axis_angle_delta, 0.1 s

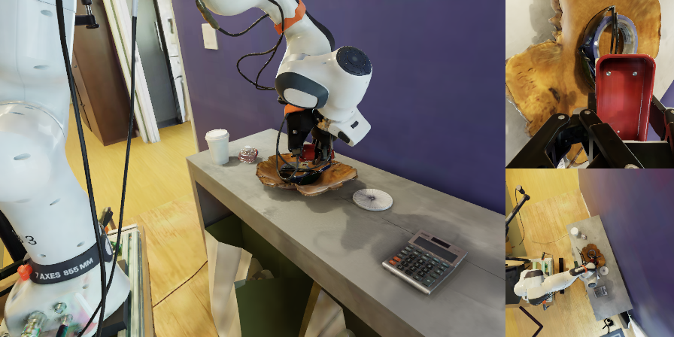R 594 169 132, 12 58 -81, 33 74 58, 51. Camera 193 -520 501, 26 85 -45, 94 -34 -9

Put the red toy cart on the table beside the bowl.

position: 0.2 0.1 -0.1; rotation: 0.41 -0.82 0.40 0.2; gripper: 1.1
